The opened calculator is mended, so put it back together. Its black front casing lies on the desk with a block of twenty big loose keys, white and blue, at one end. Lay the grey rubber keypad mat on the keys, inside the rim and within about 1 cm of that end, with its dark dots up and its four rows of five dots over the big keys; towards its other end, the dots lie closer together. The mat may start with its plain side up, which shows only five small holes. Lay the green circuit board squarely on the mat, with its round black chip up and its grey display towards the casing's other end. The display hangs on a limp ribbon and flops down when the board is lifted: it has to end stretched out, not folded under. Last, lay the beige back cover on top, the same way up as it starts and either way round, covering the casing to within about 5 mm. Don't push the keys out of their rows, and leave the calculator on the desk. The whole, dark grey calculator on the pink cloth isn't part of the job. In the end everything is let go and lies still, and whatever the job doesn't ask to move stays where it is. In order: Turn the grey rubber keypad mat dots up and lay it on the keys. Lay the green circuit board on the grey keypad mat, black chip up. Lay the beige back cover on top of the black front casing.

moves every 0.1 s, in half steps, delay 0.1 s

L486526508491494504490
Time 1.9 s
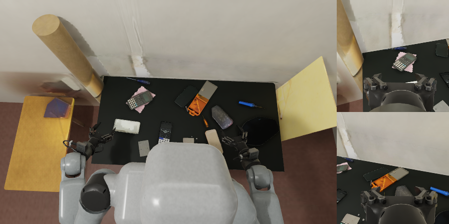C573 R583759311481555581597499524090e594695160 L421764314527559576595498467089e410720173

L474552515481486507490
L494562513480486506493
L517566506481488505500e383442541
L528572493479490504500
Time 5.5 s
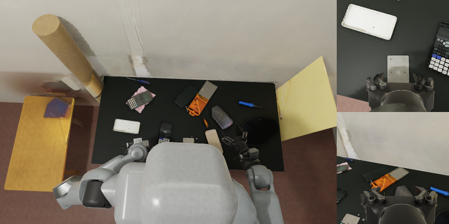C573 R583759311481555581597499524090e594695160 L466810287497598522599500517080e389740228

hold
Le505502491
Le508504484
Le509506482
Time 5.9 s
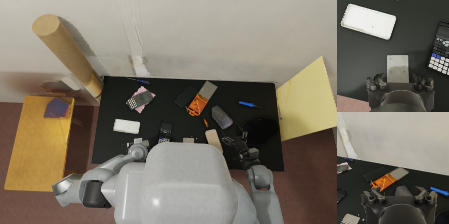C573 R583759311481555581597499524090e594695160 L466810287497598521599500516080e388739230

Le509506482
L498504499
L498510499
L498510499
L498510499498498499500e491494515
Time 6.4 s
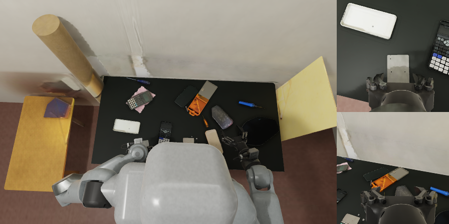C573 R583759311481555581597499524090e594695160 L466812287496598521599500517080e388739230

L501512498e489494517
L501510503
L502512501
L501512503
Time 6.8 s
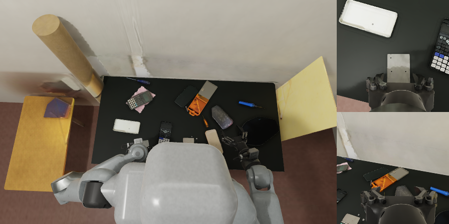C573 R583759311481555581597499524090e594695160 L465814286496598520598500517080e387738232

L500510500
L503510499
L503512499
L503508499e495496511
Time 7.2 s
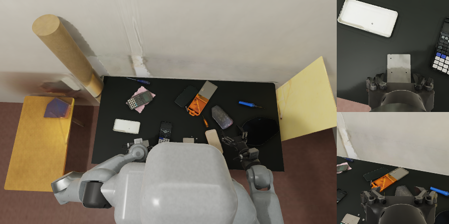C573 R583759311481555581597499524090e594695160 L465816287496598521598500517080e387738232

L501506498e493494515
L502504501
L502504501
L502504501
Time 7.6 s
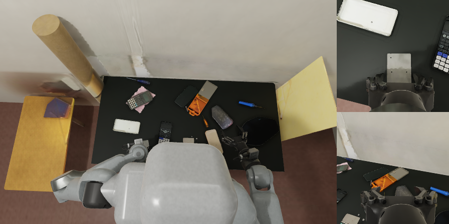C573 R583759311481555581597499524090e594695160 L465817286496598520598500518080e386738234

L502504501
L500500500
hold
hold
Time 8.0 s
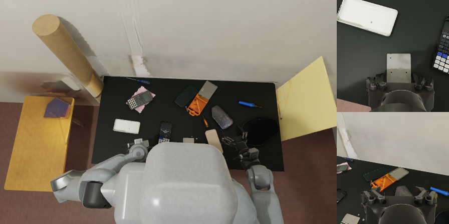C573 R583759311481555581597499524090e594695160 L465817287497598521598500517080e386738234

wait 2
L500500500500500500494
L500500500500500500494
L500500500500500500487
L500502500500500500487
L498502499499500502487
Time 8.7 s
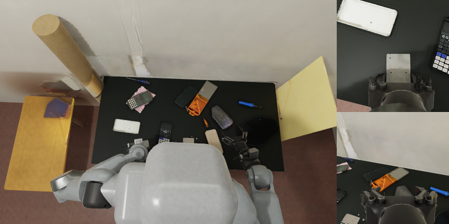C573 R583759311481555581597499524090e594695160 L466817287497598521598499517067e386738234

L498504499499500502487
L498504499499500502487
L497504498500500500494
L497504498500500500494
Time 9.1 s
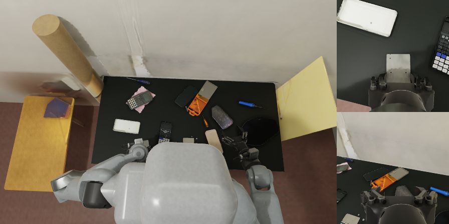C573 R583759311481555581597499524090e595695160 L466817287497598521598499517065e386738234

R502502501495498509494 L501484498499500497494
R502506501491496515494 L504466500499500497504
R501502503488496519488 L515452507502504482500
R492498502488496523491 L523452512502506471500
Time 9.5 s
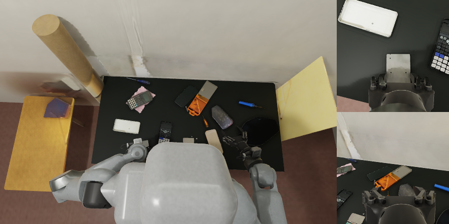C573 R582760311473558577596511525082e598695162 L468811286504598520598493517065e382734234

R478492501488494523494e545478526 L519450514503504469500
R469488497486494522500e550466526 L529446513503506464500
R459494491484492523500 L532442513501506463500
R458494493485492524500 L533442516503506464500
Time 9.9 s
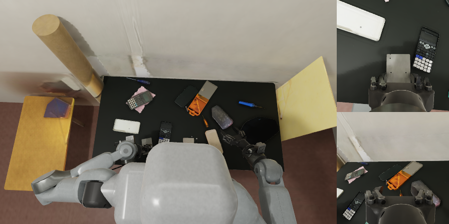C573 R575758310459559570591531527077e606692167 L473801289529593520594468513062e372721233

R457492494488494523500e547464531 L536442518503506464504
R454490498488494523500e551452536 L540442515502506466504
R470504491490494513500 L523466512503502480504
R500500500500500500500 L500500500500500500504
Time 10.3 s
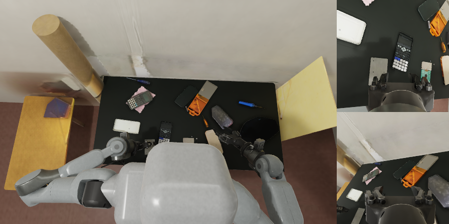C573 R567757309448557564584547527077e612688172 L480790292550584521585448509054e367712234

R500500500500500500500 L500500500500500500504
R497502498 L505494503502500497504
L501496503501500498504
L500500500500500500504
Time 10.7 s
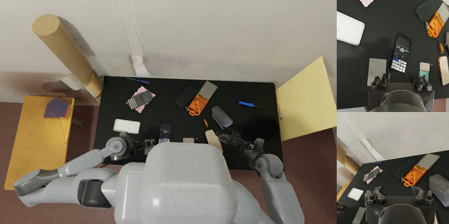C573 R567756309448557564584546527077e613687172 L480790292550584521585448509046e366711234

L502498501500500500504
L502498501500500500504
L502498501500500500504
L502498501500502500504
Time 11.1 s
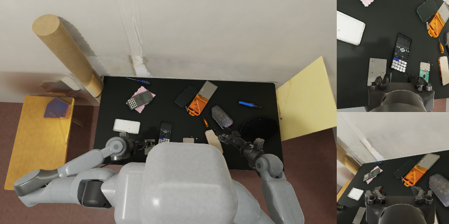C573 R567757309448557564584546527077e613687172 L480790292549584521585448510038e366711234

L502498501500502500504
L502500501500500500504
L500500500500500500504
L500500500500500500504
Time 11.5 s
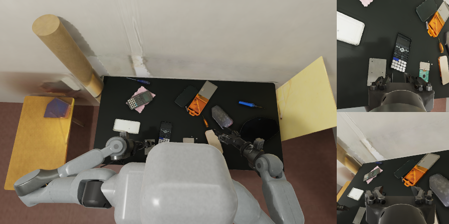C573 R567757309448557564584547527077e613687172 L480790292550584521585448509030e367711234

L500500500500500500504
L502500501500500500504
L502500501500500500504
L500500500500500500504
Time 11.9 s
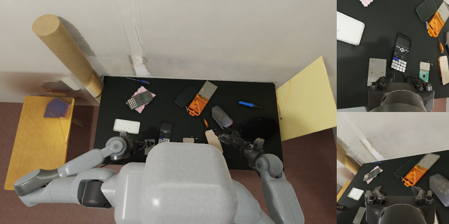C573 R567757309448557564584547527077e613687172 L480790292550584521585448509022e367711234

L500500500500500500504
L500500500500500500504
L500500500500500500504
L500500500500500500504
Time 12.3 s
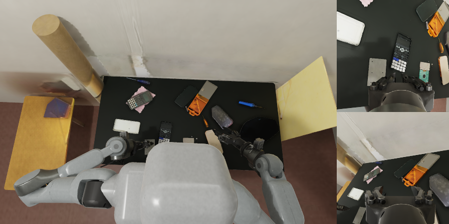C573 R567757309448557564584547527077e613687172 L480790292550584521585448509014e367711234

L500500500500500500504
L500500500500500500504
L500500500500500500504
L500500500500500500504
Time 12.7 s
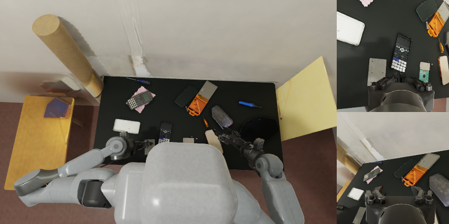C573 R567757309448557564584547527077e613687172 L480790292550584521585448509005e367711234

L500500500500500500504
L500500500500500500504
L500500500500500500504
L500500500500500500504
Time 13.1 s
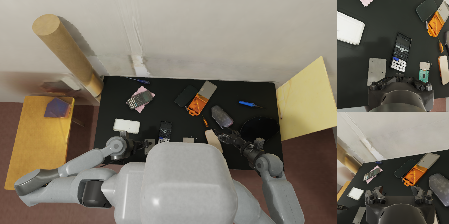C573 R567757309448557564584547527077e613687172 L480790292550584521585448509000e367713234

hold
L498508499498502511540
L497516498495504523540
L499528494493506526540
L495540492494508529540
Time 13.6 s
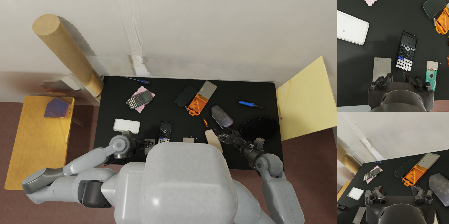C573 R567757309448557564584547527077e613687172 L479794291537591517592461509042e372721237

L490552489494506529537
L494548491494506525524e534542540
L493542493495504520510e524526545
L496522500498502511500
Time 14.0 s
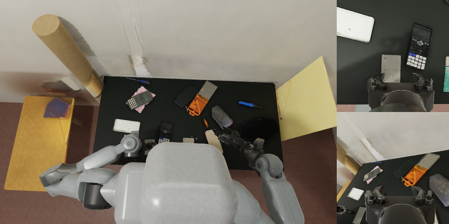C573 R567757309448557564584547527077e613687172 L476804289520597511598479507079e379731242

L497518498498502511500
L494522499499504513500
L498522499497504512500e511506542
L496518500498502511500e504496547
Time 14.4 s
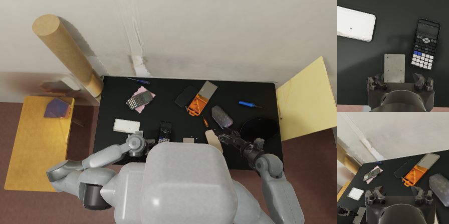C573 R567757309448557564584547527077e613687172 L476808288513599509599487505079e383734247

L494514501499502509500
L497514498499502509500
L497512501498502511500
L497510501498502511500e513502543
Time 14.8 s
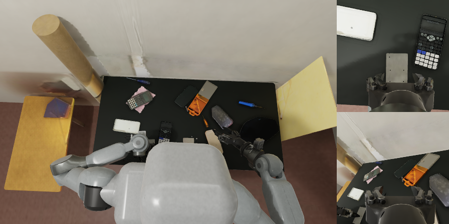C573 R567757309448557564584547527077e613687172 L474811288505600508600494504079e385735253

L500510500498502511500e511496551
L496508502499504509500
L502504501
hold
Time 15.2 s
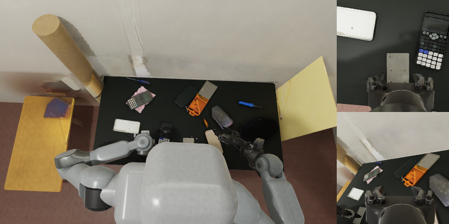C573 R567757309448557564584547527077e613687172 L474812288501600507600499503079e387735258

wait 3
L500506500
L499510502
L501510503
L502510501e495484527
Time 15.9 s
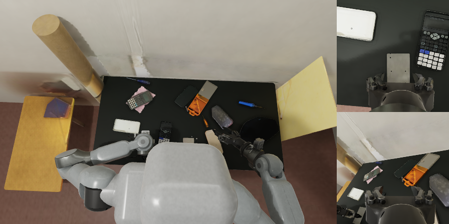C573 R567757309448557564584547527077e613687172 L474814289500600507600500503079e387735260

L501510498e493480534
L496508502
L500510500
L500510500
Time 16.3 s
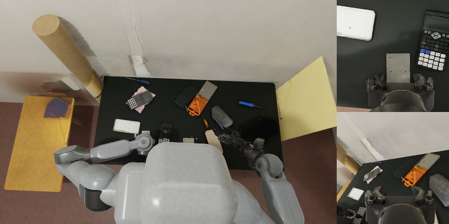C573 R567757309448557564584547527077e613687172 L474816288500600507600500503079e386733263

L500508500e499486525
L500506500e497482531
L498506503
L499506502
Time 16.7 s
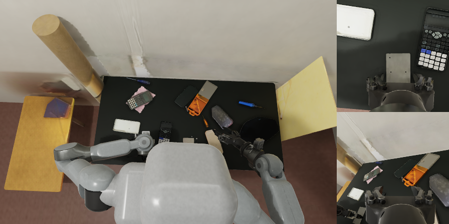C573 R567757309448557564584547527077e613687172 L474817288500600507600499503079e386731266

L500506500
L502506501e501488522
L500500500
L500500500
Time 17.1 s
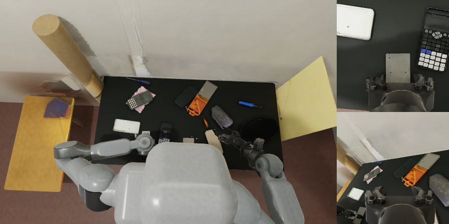C573 R567757309448557564584547527077e613687172 L475817288501600507600499503080e385730268

hold
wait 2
L500500500500500500494
L500500500500500500494
L500500500500500500487
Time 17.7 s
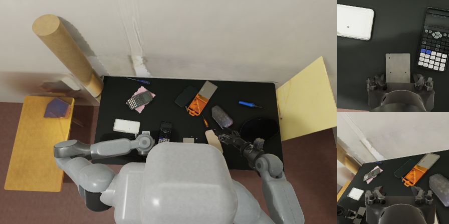C573 R567757309448557564584547527077e613687172 L475817288500600507600499503076e385729269

L500502500500500500487
L499502497500500500487
L498498499500500500487
L498498499500500500487
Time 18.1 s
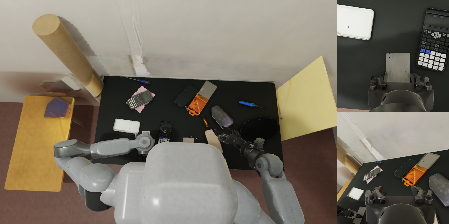C573 R567757309448557564584547527077e613687172 L475817288500600507600499502064e385729269

L498500499500500500487
L500500500500500500494
L500500500500500500494
L500500500500500500494
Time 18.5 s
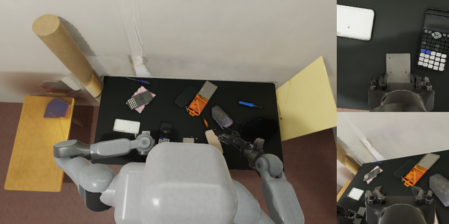C573 R567757309448557564584547527077e613687173 L475817288500600507600499502064e385729269

L500500500500500500504
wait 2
R498498499497498505500 L503480499499500497500
R496498500493496512500 L506460501500500493500
R493498500492494516500e539464536 L512448507503502480500
R487498499492494516500e545452544 L517448506503502469500
